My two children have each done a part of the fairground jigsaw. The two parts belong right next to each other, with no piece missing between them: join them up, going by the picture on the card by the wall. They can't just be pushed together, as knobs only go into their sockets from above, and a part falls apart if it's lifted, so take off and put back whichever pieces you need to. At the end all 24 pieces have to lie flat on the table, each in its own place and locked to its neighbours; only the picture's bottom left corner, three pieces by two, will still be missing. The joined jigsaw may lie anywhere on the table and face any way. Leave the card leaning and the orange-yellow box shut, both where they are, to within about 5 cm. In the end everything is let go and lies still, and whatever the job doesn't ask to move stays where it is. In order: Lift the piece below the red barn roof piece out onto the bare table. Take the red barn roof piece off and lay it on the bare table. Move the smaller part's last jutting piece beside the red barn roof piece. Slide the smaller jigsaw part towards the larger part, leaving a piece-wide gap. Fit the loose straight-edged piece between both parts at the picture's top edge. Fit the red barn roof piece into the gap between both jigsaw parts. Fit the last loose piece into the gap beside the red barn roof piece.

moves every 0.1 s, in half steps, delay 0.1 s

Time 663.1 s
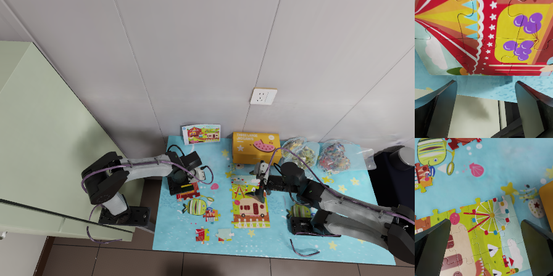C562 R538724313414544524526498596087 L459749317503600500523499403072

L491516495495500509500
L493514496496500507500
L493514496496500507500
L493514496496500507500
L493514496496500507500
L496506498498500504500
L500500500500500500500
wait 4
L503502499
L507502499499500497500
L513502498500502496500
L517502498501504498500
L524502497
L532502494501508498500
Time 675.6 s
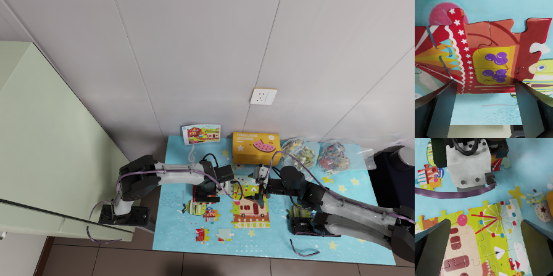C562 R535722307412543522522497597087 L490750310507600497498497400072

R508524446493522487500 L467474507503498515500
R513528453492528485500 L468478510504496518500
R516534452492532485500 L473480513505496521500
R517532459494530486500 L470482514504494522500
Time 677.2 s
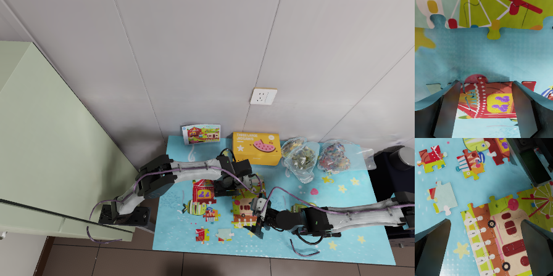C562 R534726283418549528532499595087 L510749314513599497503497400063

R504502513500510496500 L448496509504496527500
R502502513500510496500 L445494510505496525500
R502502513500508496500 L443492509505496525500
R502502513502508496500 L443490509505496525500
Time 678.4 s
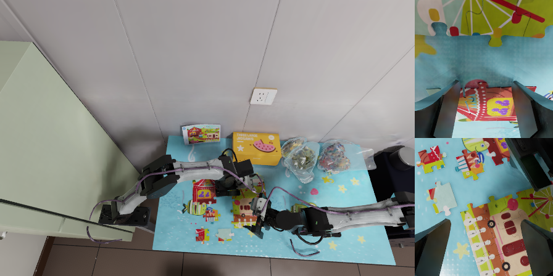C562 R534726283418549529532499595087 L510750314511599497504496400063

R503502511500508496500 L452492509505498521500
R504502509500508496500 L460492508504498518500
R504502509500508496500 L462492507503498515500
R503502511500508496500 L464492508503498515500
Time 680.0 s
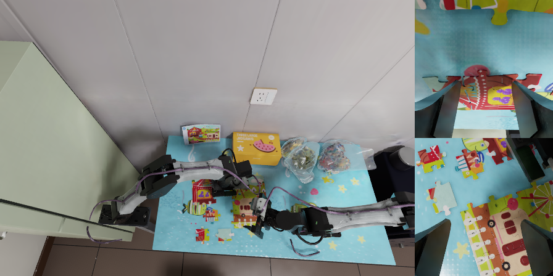C562 R534726283418549529532499595087 L505750314502600498505498400063

R503502511502508496500 L495496502
R502502513502508496500 L495496502
R502500513502508496500 L495496502
R502502513502508496500 L495496502
R503500511502508496500 L495496502
R502502513502508496500 L495496502
R502502513502508496500 L496496500
R502502513502508496500 L496496500
R503500511502508496500 L496496500
R502502513502508496500 L495496502
R502502513502508496500 L495500504
R502502513502508496500 L495504506500498500500
R503502511502508496500 L495510506
R502502513502508496500 L495516504
R502502513502508496500 L495518504
R502502513502508496500 L495518504
R503502511502508496500 L501518503
R503502511502508496500 L505516503499500497500
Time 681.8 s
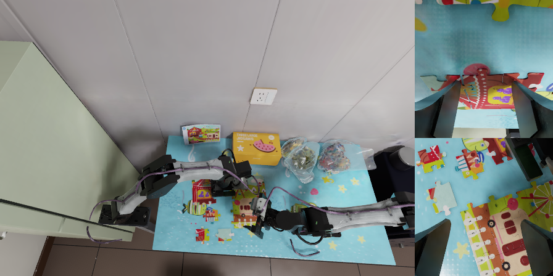C562 R534726283418549529532499595087 L504750314501600498505498400063

R502500510500508496500 L509514500
R502500510500508496500 L512514499499502497500
R502500510500506496500 L515514497
R502498510502506496500 L518514496
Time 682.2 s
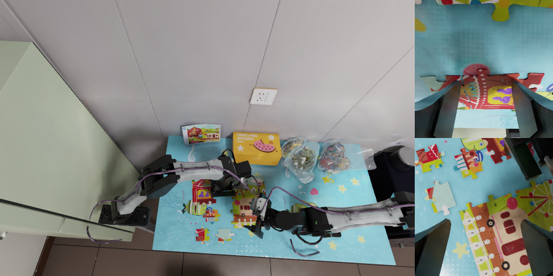C562 R534727283418550529533498594087 L504750314501600498505498400063

R500498509501506498500 L520512497499504497500
R501498507501506498500 L518512496
R501498507501506498500 L514514494
R501498507501506498500 L510514494
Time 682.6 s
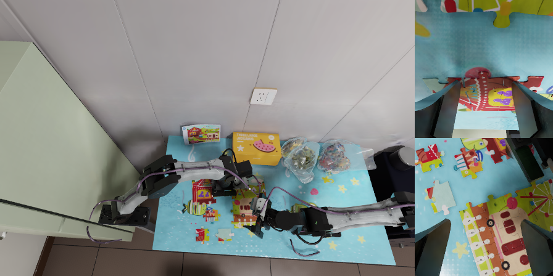C562 R534727283418550529533498594087 L505750314502600498505498400063

R502498510501506498500 L510512494
R502498510501506498500 L510512494
R502498510501506498500 L510512494
R501498507501506498500 L510512494
R501498507501506498500 L510514494
R501498507501506498500 L510512494
R502498510501506498500 L510512494
R502498510501506498500 L510512494
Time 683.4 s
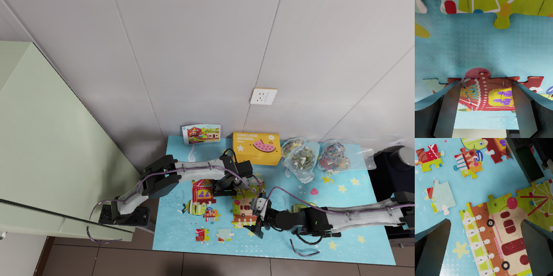C562 R534727283418550529533498594087 L505750314501600498505498400063

R501498507501506498500 L510512494
R501498507 L510512494
R501498507 L509512496
R501498507 L507512495
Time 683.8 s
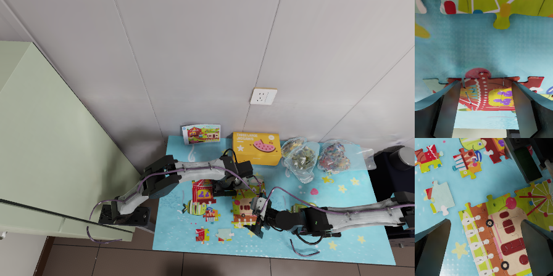C562 R534727283419550530534498594087 L505751314501600499505499400063

R500498504 L507510495
R500498504 L506510497
R500498504 L505510496
R500496504 L507510495
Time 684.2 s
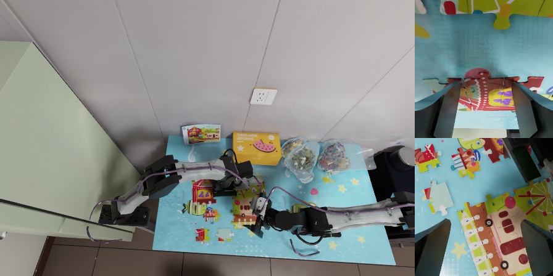C562 R534727284419550531534498594087 L505751314500600499504499400063

R498496504 L505510494
R498496504 L505510494
R498496504 L505510494
R498494504 L505510496
R498494504 L505510496
R498496504 L505510496
L505510496
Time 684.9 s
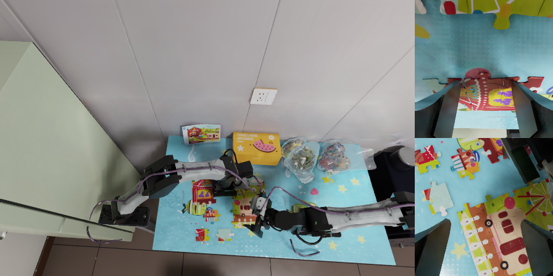C562 R534727284419550531535498594087 L505751314500600499504499400063

L505510496
L508510493
L511510492499504497500
L514510491
L517510489
L520510488499504497500
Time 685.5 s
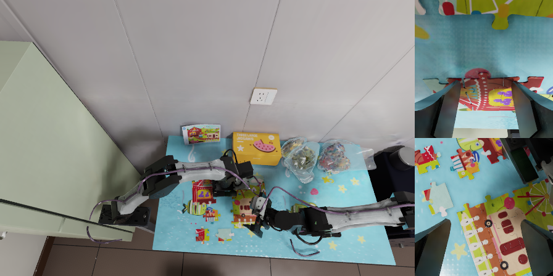C562 R534726284419550532535498594087 L505751314500600499503499400063

L521510486
L524510485
L526510484496502495500
L526510484497502494500
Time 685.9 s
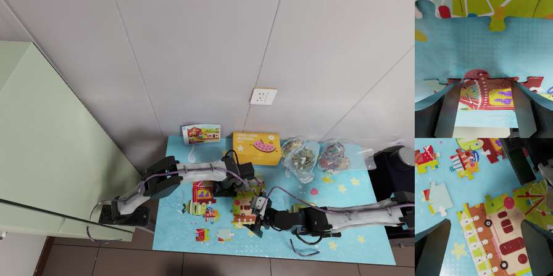C562 R534726284420550532535498593087 L506751314498600500501500400062

L524510483497500494500
L524510485497500492500
L524510485496498491500
L524510485496498491500
L524510485496498491500
L524510485496498491500
L524510485496498491500
L524510485496498491500
L524510485496498491500
L524510485496498491500
L524510485496498491500
L524510485496498491500
L510502494497500494500
L495494504497500496500
L495480504
L496468503
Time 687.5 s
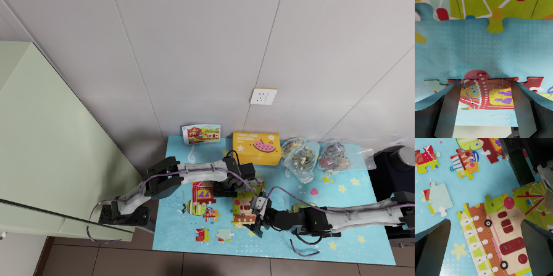C562 R534726284420550532535498593087 L506751314497600500500500400062

L496444503
L496420503
L480412499500494482500
L454410494502492474500
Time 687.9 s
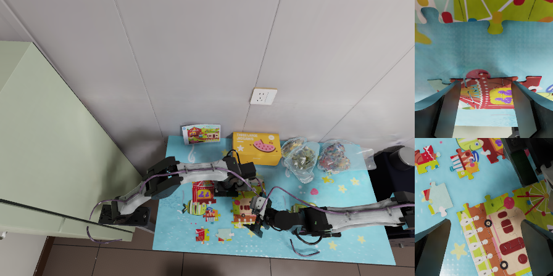C562 R534726284420550532535498593087 L507749314500600500499500400062

L434412488504488466507
L453404491507486452507
L472410492508482441508
L474418489509480439500
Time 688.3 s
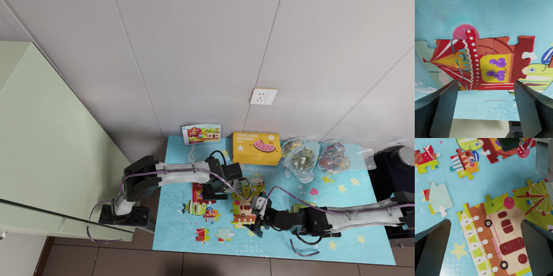C562 R534726284420550532535498593087 L496742310510599502500502400070

L479426484507478438507
L483426480508478437500
L496432478506480442500
L506436480505484448500
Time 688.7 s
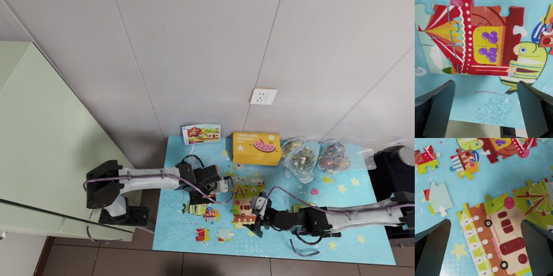C562 R534726284420550532535498593087 L488737306533594507508505400077

L510442485504484453500
L505446487504484457500
R494502524498494490495 L501446485506484458506
R486504549497488480495 L504444484506482458506
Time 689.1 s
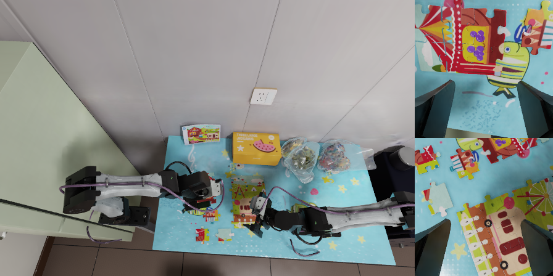C562 R534726284420551532536498593086 L486734301548587509512503401078

R476508564495480470491 L504444488508480459505
R473516556493470465494 L505446491508480459500
R466524543492460460492 L505444482510476451500
R463530540488456458495 L506440471510474442500
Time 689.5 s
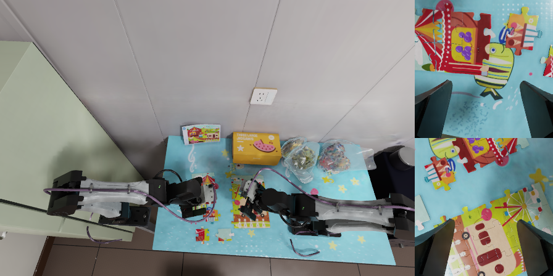C562 R529726299427561532536495593076 L485731295560580511514503401084

R459534535489456456492 L512436464510472438500
R459538531487456455494 L521430468509468435500
R479534509488464467500 L525434491505468446500
R480538508488468467500 L526436493504466445500
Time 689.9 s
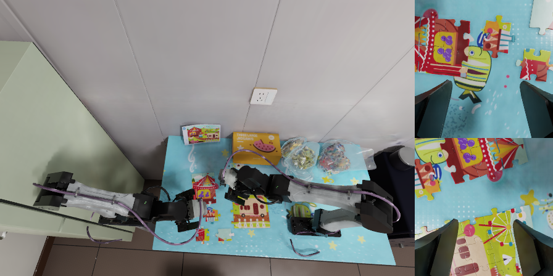C562 R519728309437575520522492597068 L484730284574566516516505401084

R477544509486468461500 L527436487503466443500
R478536507487474468500 L521440491501472451500
R479542505486474466500 L526436489498472447500
R482546500486474461500 L532434485498468443500
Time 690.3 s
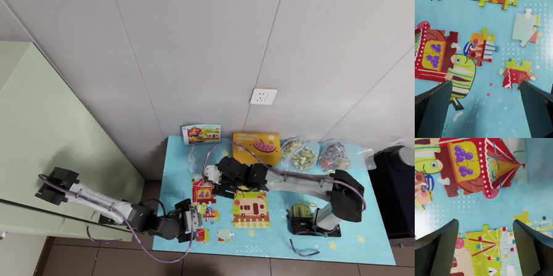C562 R511732313447584512510492599068 L486728277582553521521506402084

R464546504486474461500 L523446490499472454500
R472552497485476463500 L517450507496476464500
R492550485485478463500 L514446530492474471500
R508548480486484470500 L509452530492478476500
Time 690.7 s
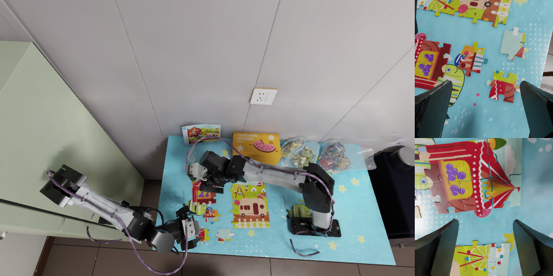C562 R500736318457590507501493600068 L489726272588541525525505403084

R515548476487486477500 L505460530494482481500
R521550473489490483500 L504462527493484483500
R517546477490490485500 L504464527493484483500
R511542479489492490500 L502464526495484484500
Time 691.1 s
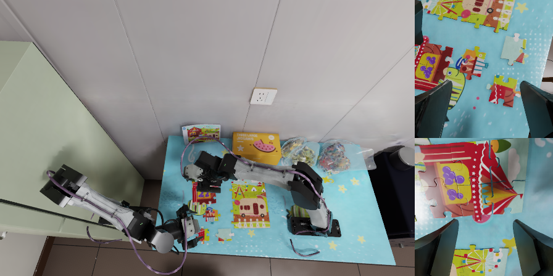C562 R499740319463593504498495600068 L490725272588539527527504404084

R508538480491492491500 L503464524495484484500
R506536480490492493500 L502466526495484484500
R505538482492492494500 L502466526495484484500
R502538483492492494500 L502466526494484486500
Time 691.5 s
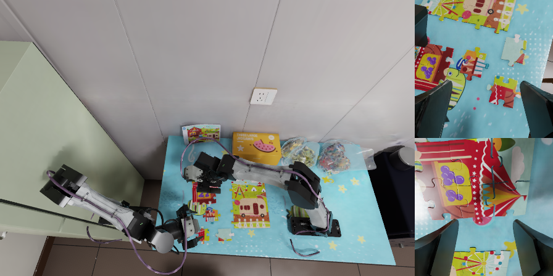C562 R500742318465594503498496600068 L490725273588538527528504404084

R502534483493492496500 L502468526494486486500
R500528482493492496500 L502468526494486486500
R499524484493492496500 L500468525494486486500
R502524483493492496500 L501468523494486486500
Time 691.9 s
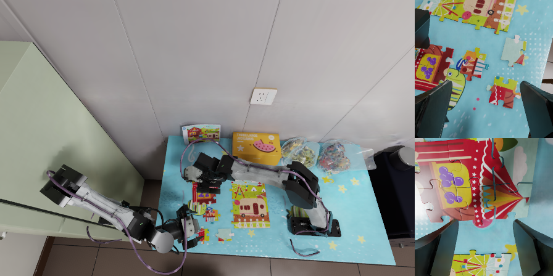C562 R500744318466594503498496600068 L490725273588538527528503404084

R502522483493492496500 L501468523494486486500
R502522483493492496500 L501468523494486486500
R502522483493492496500 L501468523494486486500
R503522481493492496500 L501468523494486486500
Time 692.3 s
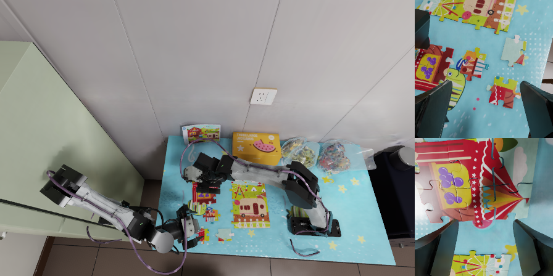C562 R500744318466594503498496600068 L490725273588538527528503404084

R502522483493492496500 L501468521496488487500
R502522483493492496500 L502474517497490489500
R502522483493492496500 L501486512498494495500
R502522483493492496500 L500494509
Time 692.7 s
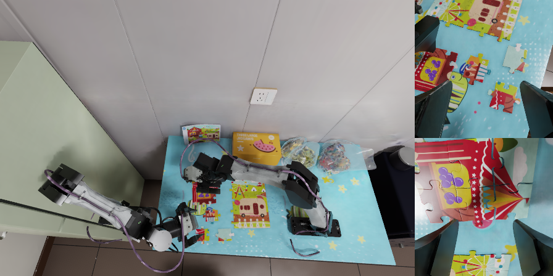C562 R500744318466594503498496600068 L490721275589534530532500405084

R502522483493492496500 L501496507
R502518483493492496500 L499496506
R501510485494494499500 L499496506
R501504489 L500496504
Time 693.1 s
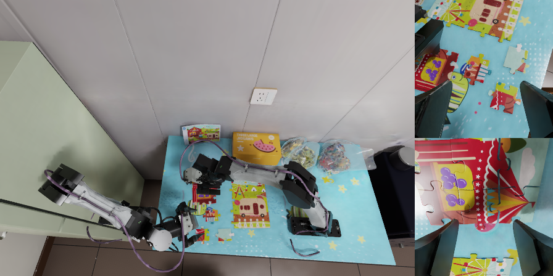C562 R500746317467594500496498600068 L490721275589534531533500406084

R503500495 L500496504
R503502495 L499496506
R503502495 L500496504
R505502496 L500496504
R505502496 L500496504
R505502496 L500496504
R505502496 L500496504
R505502496 L500496504
R505502496 L500496504
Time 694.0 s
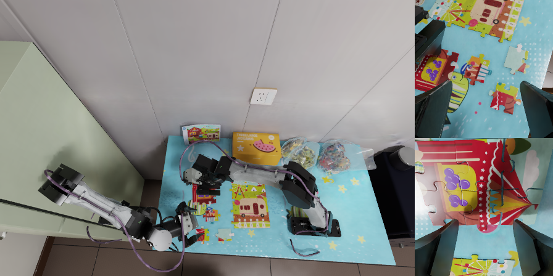C562 R500747317467594499495499600068 L490721275589534531533500406084

R504502497 L501496503
R504502497
R505502498
R505502498
R503508499501500498493
R501514498501500498493
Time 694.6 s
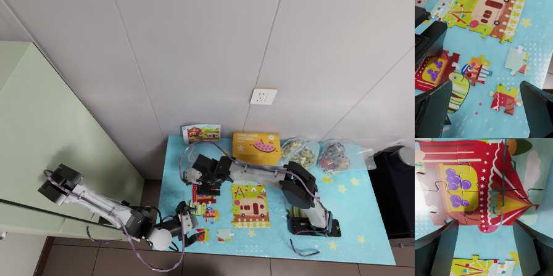C562 R500747316467594498494500600066 L490721275589534532534499406084

R503520499
R505526498
R508530497
R509530496
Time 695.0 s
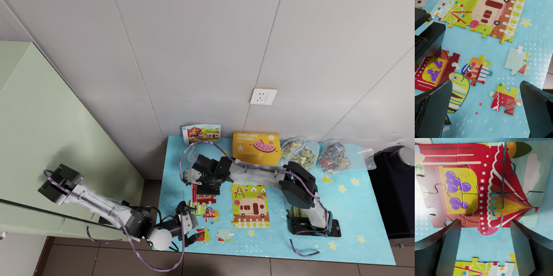C562 R499747316466594499494499600061 L490721276589534532534499406084

R511526497
R512520495499502497500
R514516494
R514510494501504498500
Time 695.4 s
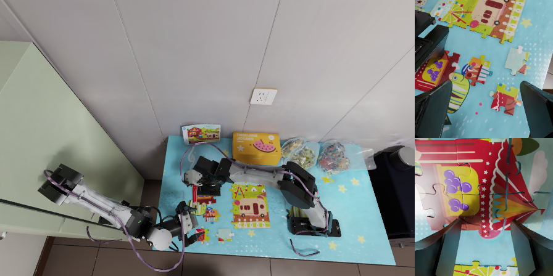C562 R500750316466594499494499600061 L490721276589534532534499406084

R517510493
R520510492499506497500
R523510490500506496500
R526510489498508495500
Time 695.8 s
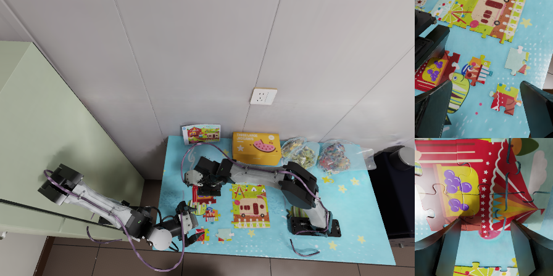C562 R500750316465593499494499600061 L490721276589534532534499406084

R526510489499508493500
R526512489497508492500
R526512489497506492500
R526512489497506492500
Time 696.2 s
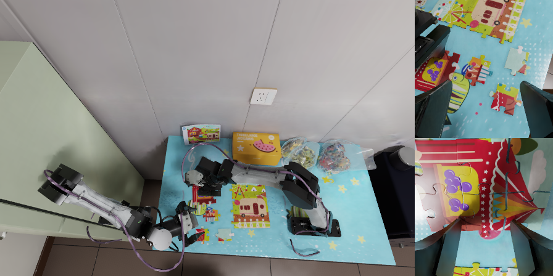C562 R500750316463593500495498600061 L490721276589534532534499406084

R526512489498506490500
R526512489497506489500
R526512489497506489500
R526512489497506489500
R526512489497506489500
R526512489497506489500
R523510490497506492500
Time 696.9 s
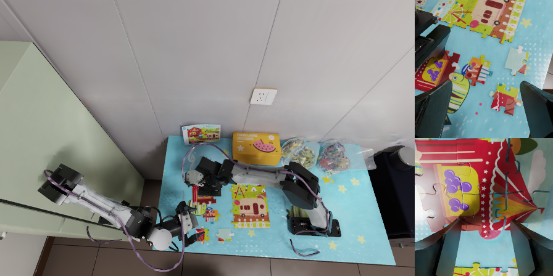C562 R500750316463593500495498600061 L490721276589534532534499406084

R523510490497504492500
R521510491497502492500
R521510491498502490500
R521510491498500490500
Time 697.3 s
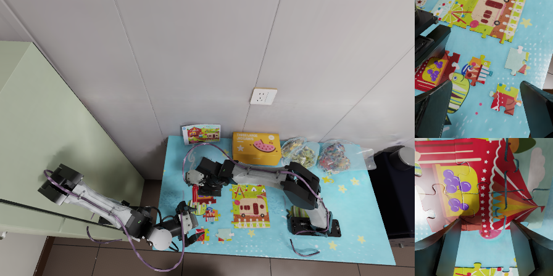C562 R500750316463593501497498600061 L490721276589534532534499406084

R521510491498500490500
R521510491498500490500
R521510491498500490500
R521510491498500490500
R521510491498500490500
R521510491498500490500
R522510489497500492500
R524508488496500491500
R524508488496500491500
R527508487497500489500
R528506485496500491500
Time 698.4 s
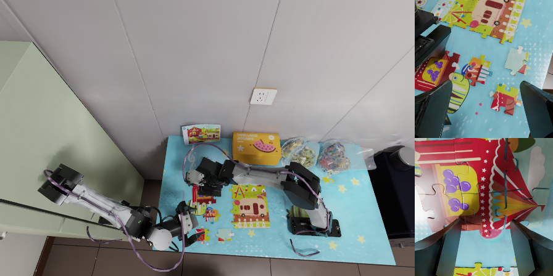C562 R500750316462593501498498600060 L490721276589534532534499406084

R530506486497502489500
R530506486497502489500
R530506486497500489500
R527506487496500491500
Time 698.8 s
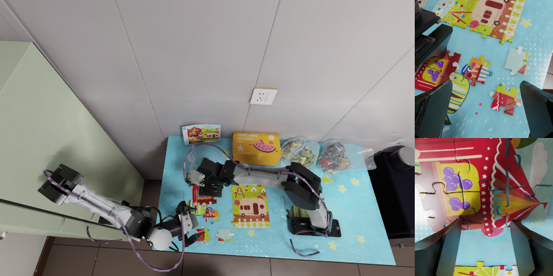C562 R501750315462593501499498600060 L490721276589534532534499406084

R526504489496500491500
R523504491497500492500
R523504491497500492500
R523504491497500492500
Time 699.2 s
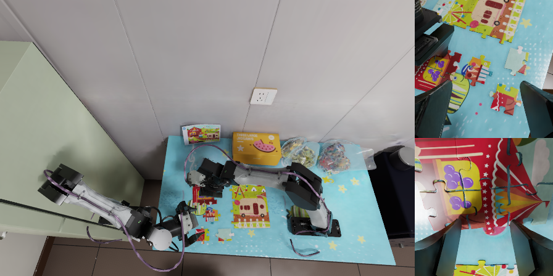C562 R502750315463593501499498600060 L490721276589534532534499406084

R523504491497498492500
R520504492497498492500
R520504492497498492500
R520504492497498492500
R520504492497498492500
R520504492497498492500
R520504492497498492500
R520504492497498492500
R520504492497498492500
R517504493497500492500
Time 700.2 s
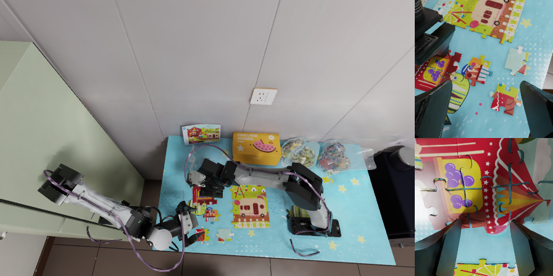C562 R503750314464593501499499600060 L490721276589534532534499406084

R513504496498500495500
R510504498
R509504500
R509504500
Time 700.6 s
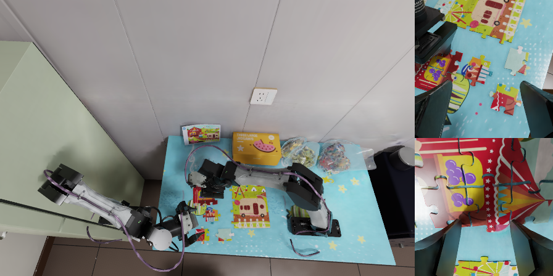C562 R503750314465594500499499600060 L490721276589534532534499406084

R506504501
R506504501
R506504501
R506504501
R506504501
R506504501
R506504501
R506504501
R506504501
R502494501
R500484500500500500500
R500464500 L487502511491492504494
R497444501 L478504520483484511494
R492430507504502518505 L469506529476476517487
R472412519508506540505 L464512531471472521490
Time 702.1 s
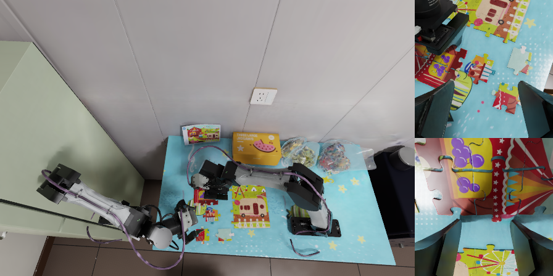C562 R510750311474596497498503600061 L489719278587536535539496408077

R467398528513508561511 L456526531469472524485
R453388534515510575508 L452536531467474528490
R445388546515512587512 L453538530465474529486
R440388550517512592508 L456536529463474528491
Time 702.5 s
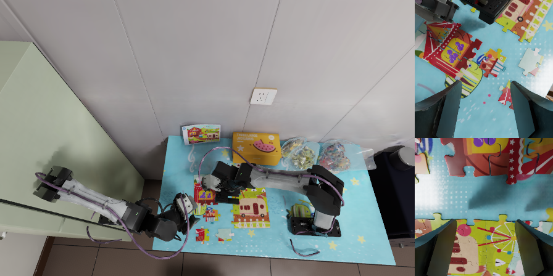C562 R520745308468595496501504600074 L485719285577548543554488417058

R446388546518512595512 L457534527462474530485
R447382545521510599507 L457536525460474529490
R450378544522510600500 L460538524459474531485
R453374547523508598500 L460542524458474532490
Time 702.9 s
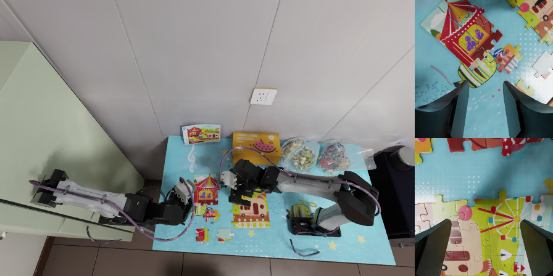C562 R529741307447585500507504600086 L481720293564562546569481430040

R457372548524508596500 L463546523457474534485
R462372546526506593500 L466546523456474533491
R447378545525502578500 L468544522455476530486
R431380545526498563500 L471544521455476530490
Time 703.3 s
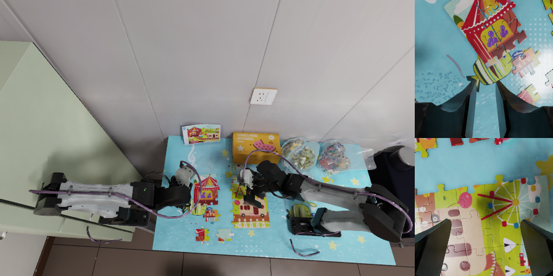C562 R536738307428570505514506599086 L477723301547577544583479448022

R421386547526496554500 L476536503466486523489
R429394544525498547500 L481534501466486523494
R434398544526498545500 L480536508463482523500
R437402544524500544500 L483538523459476526500
